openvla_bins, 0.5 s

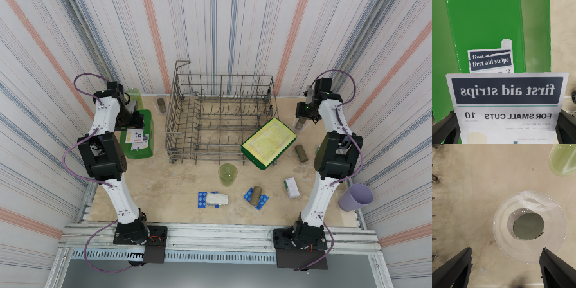R 400 -137 1046, -1 6 100, 99 13 0, 55. L -358 -70 1001, 6 35 93, 100 -8 -4, 74. Camera 952, 0 -54 -84

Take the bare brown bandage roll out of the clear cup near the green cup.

137 128 136 119 137 129 152 121 127 137 121 119 124 195
